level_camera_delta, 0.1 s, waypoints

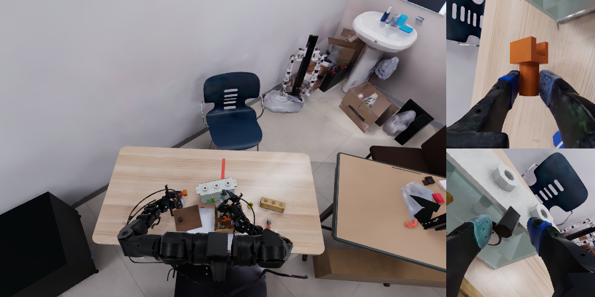R 13 1195 495, -41 25 88, 60 -65 47, 35. L -217 1205 497, 51 54 67, 15 71 -69, 17. Camera 1321, 0 84 54, 100 -1 0

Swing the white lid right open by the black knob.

R506488506493498503491 L499500500501500501483
